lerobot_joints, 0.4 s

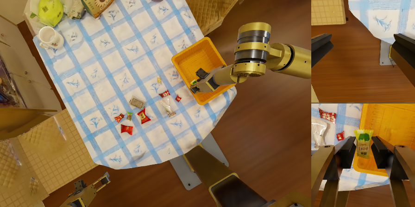R joints -7 87 31 -47 59 102 40, 489 -103 148, 10 4 -99, 21 -98 -2, 26. L joints 33 50 -63 -114 -78 135 -68, 353 472 136, 1 -3 -100, -4 -100 3, 91. Camera 475 109 908, 4 -2 -100, -51 -86 0
{"right_j1.pos": -7.1, "right_j2.pos": 87.1, "right_j3.pos": 30.6, "right_j4.pos": -47.1, "right_j5.pos": 59.0, "right_j6.pos": 102.0, "right_j7.pos": 40.4, "right_grip.pos": 29, "left_j1.pos": 32.8, "left_j2.pos": 50.2, "left_j3.pos": -63.0, "left_j4.pos": -114.2, "left_j5.pos": -78.2, "left_j6.pos": 134.9, "left_j7.pos": -68.4, "left_grip.pos": 100}

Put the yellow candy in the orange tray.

{"right_j1.pos": -9.1, "right_j2.pos": 84.3, "right_j3.pos": 29.6, "right_j4.pos": -43.7, "right_j5.pos": 59.8, "right_j6.pos": 97.3, "right_j7.pos": 35.3, "right_grip.pos": 0, "left_j1.pos": 32.8, "left_j2.pos": 50.2, "left_j3.pos": -63.0, "left_j4.pos": -114.2, "left_j5.pos": -78.2, "left_j6.pos": 134.9, "left_j7.pos": -68.4, "left_grip.pos": 100}
